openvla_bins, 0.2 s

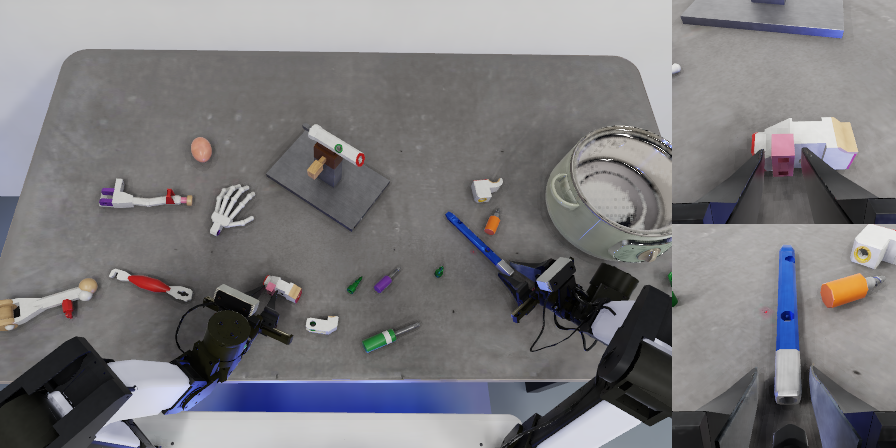R 333 91 975, -58 -37 72, 76 -57 32, 30. L -124 127 920, 35 -49 80, 91 39 -16, 23. Camera 928, 2 -43 -90

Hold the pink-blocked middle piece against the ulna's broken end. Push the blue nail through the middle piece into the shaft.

128 128 128 127 129 128 0 128 127 128 128 128 129 0
